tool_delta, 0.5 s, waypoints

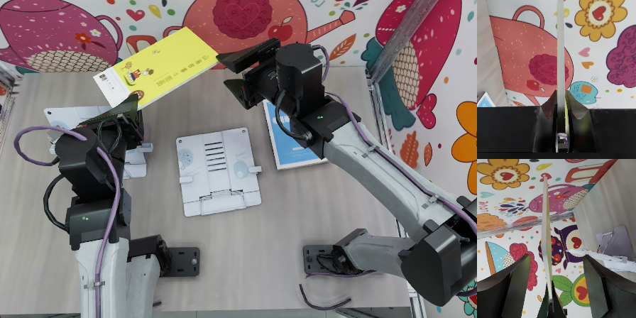R -25 518 389, -56 32 76, 18 95 -26, 60. L -213 517 314, -13 24 96, -16 -96 22, 6. Camera 810, -1 94 35, 100 1 0

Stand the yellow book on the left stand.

R499483532505500500501 L500500501501500500494
